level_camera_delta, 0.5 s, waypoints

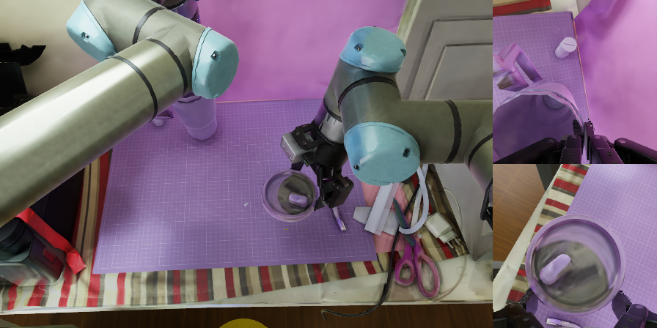R 97 664 356, -19 98 -9, -45 0 89, 80. L -123 579 601, 1 96 30, 15 -29 94, 6. Camera 843, -2 85 52, 100 2 0

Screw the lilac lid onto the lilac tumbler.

R511461513500549500489 L567508497472594514494
